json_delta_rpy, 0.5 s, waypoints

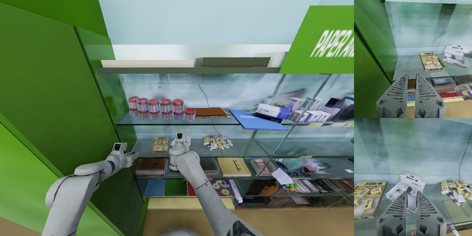R 634 -25 88, 84 -15 -53, -11 -99 11, 31. L 521 302 98, 81 -8 -59, -10 -99 0, 25. Base. Camera 58 25 638, 87 0 -50, -1 -100 0

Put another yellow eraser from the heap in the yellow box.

{"right": {"position": {"x": 4.3, "y": -186.5, "z": -1.8}, "rotation": {"roll": -6.4, "pitch": 0.6, "yaw": -18.3}}, "left": {"position": {"x": -0.1, "y": 0.1, "z": -0.1}, "rotation": {"roll": 0.1, "pitch": 0.1, "yaw": 0.1}}}
